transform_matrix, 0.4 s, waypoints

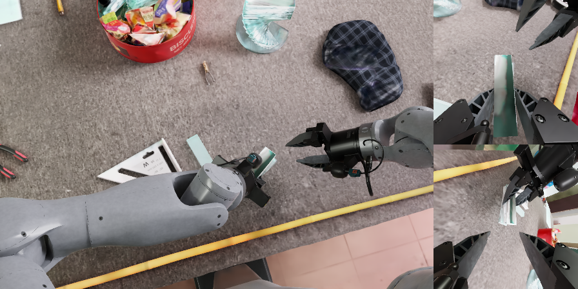R 281 -203 87, 24 75 -61, 59 39 71, 54. L 264 -98 51, 20 -45 -87, -83 -55 9, 31. Camera 148 17 945, 22 -6 -97, -27 -96 0
right matrix: -0.775 0.586 0.237 0.281 0.527 0.391 0.754 -0.203 0.349 0.709 -0.612 0.087; gripper: 0.054
left matrix: 0.517 -0.832 0.201 0.264 -0.707 -0.548 -0.448 -0.098 0.483 0.090 -0.871 0.051; gripper: 0.031

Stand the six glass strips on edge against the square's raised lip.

right matrix: -0.856 0.286 0.431 0.258 0.489 0.179 0.854 -0.175 0.166 0.941 -0.293 0.094; gripper: 0.055
left matrix: 0.531 -0.829 0.174 0.268 -0.685 -0.541 -0.488 -0.103 0.499 0.139 -0.855 0.081; gripper: 0.000
